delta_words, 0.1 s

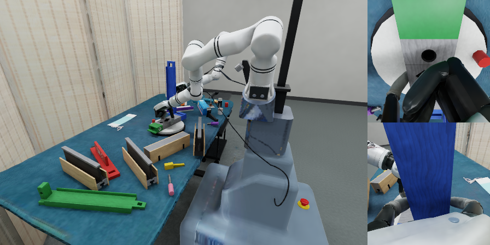R -76 329 1159, -50 31 -81, -84 8 54, 60, tips -4 86 133, -14 137 153, -15 87 76, -34 79 72, -51 80 66. L -102 441 1026, 16 97 20, -79 0 62, 64, tips 4 81 136, 19 138 152, 21 87 84, 37 78 73, 54 80 67. Camera 486, 0 40 92, 100 1 0

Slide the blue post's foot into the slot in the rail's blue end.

R right 4 near 3 tipaway 0 close 46t500500500i500500500 L right 0 tipaway 0 close 45t500499501i500499500r500500500
